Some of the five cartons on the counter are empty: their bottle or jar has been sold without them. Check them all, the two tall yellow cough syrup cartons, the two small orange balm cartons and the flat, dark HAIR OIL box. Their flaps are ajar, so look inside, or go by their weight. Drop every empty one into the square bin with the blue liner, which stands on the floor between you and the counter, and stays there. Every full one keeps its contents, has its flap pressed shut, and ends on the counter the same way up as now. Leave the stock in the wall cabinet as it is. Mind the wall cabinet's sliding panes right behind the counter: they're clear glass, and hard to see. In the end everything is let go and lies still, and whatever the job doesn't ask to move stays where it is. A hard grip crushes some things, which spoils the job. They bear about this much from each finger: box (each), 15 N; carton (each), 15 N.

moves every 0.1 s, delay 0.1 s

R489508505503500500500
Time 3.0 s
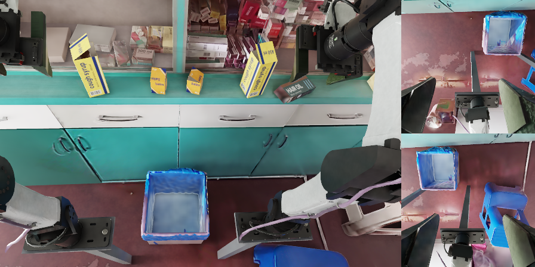C558 R578601354496588546600503503087 L422598343499588548600499503087

R478516511505500500500
R461526519510500500500
R451526527517501500500
R448526533522503500500
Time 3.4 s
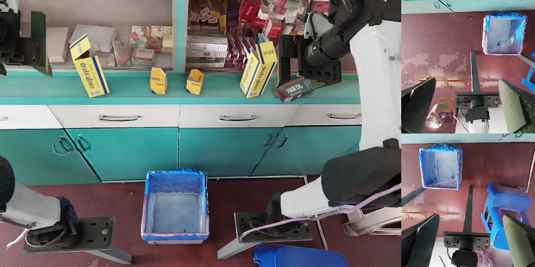C558 R571609355493589544600504507087 L422598343499588548600499503087

R448524540525506500500
R448523546527508501500
R447523548528508502500
R447521549528508503500
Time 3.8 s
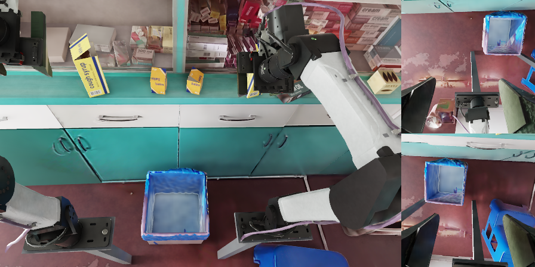C558 R549626362492582556599501513087 L422598343499588548600499503087

R446520551528508504500
R444523552527508504500
R443526550526507504500
R445523547526507504500
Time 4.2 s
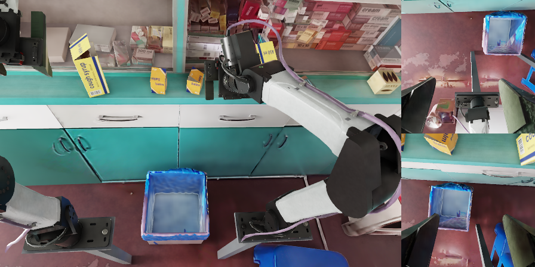C558 R533637371491572569599499513087 L422598343499588548600499503087

R447518546526507505500
R458509539523507505500
R467502533520507506500
R482493523516506505500
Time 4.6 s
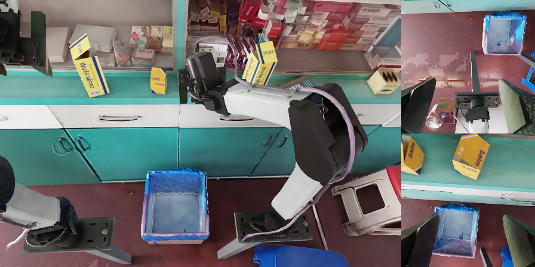C558 R516651382491560580599497514087 L422598343499588548600499503087

R491488516512506504500
R497488510508505503500
R499492506505504502500
R499495504504504501500
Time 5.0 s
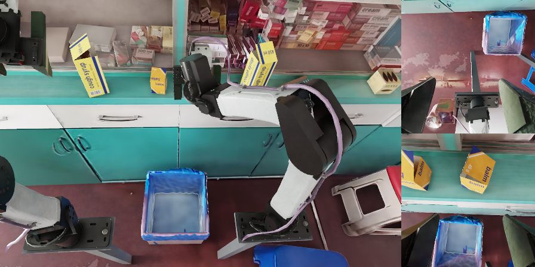C558 R512650386492551585599498511087 L422598343499588548600499503087

R499495504504503501500
R499497503503503501500
R500499502
hold
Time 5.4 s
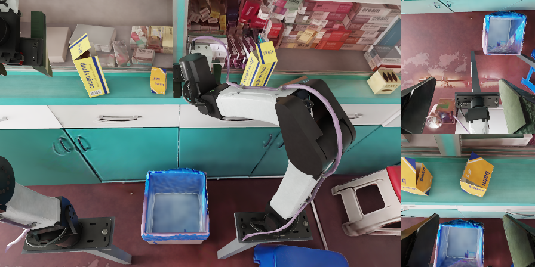C558 R511649387493548587600499508087 L422598343499588548600499503087

hold
hold
hold
R500505504500501500500
R501509509500502500500
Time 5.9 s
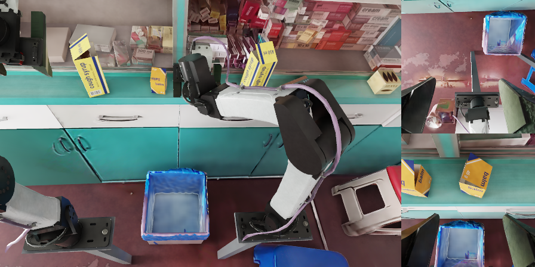C558 R512649388494548588600499507087 L422598343499588548600499503087

R501512513500504500500
R502510516500505500500
R502504520502505502500
R501498523503506503500
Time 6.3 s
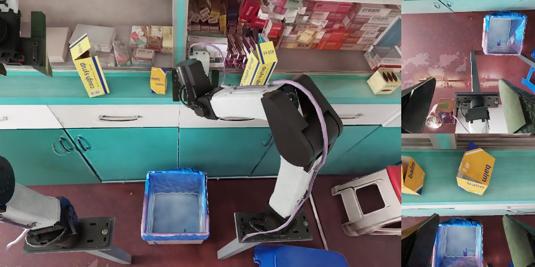C558 R511656389497551586600497505087 L422598343499588548600499503087

R503498524503506503500
R505499525503507502500
R507501524503507502500
R506502524503507502500
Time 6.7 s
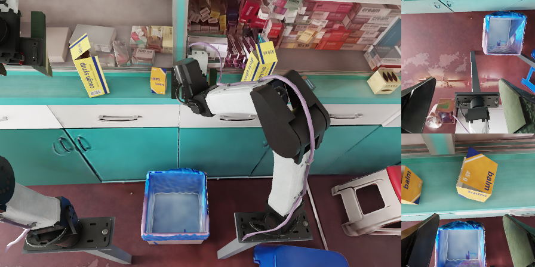C558 R511659393500550587600498501087 L422598343499588548600499503087

R506504526502506502500
R506506528502504502500
R506508530502503502495
R506510531502502501495
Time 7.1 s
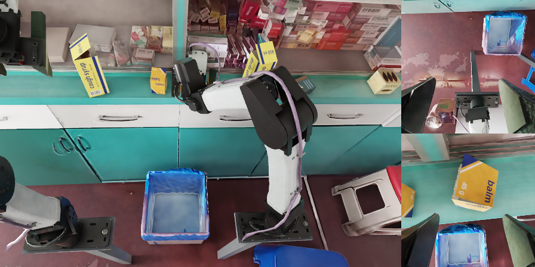C558 R512664399504550587600498496087 L422598343499588548600499503087

R504510530502501501493
R502509529502500501493
R501502522502499501493
R500496516502498501493
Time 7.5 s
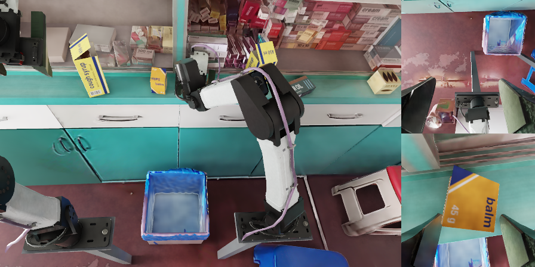C558 R513670405507550587600498493077 L422598343499588548600499503087

R500492511502497501493
R499491511502497501493
R500492510501497501493
R500494509500497501493
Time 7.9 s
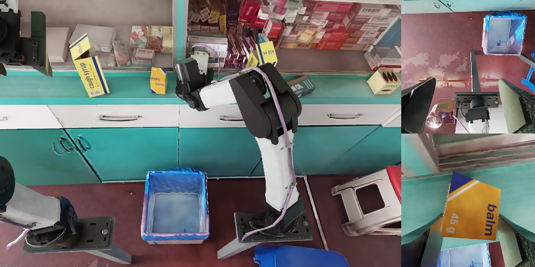C558 R513670407507548587600499493068 L422598343499588548600499503087

R500495507500498500493
R499497504500498500493
R499500500499498500493
R499501499499499500493
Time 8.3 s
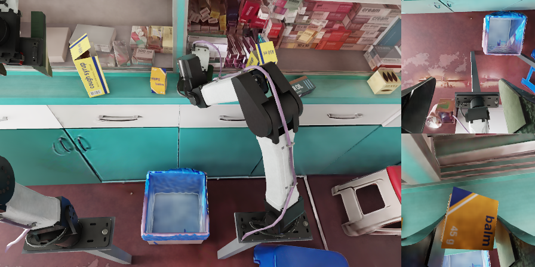C558 R513668409505548588600500494058 L422598343499588548600499503087

R500501499499500500493
R501501499500500500493
R501501499500500500495
R501501499500500500495
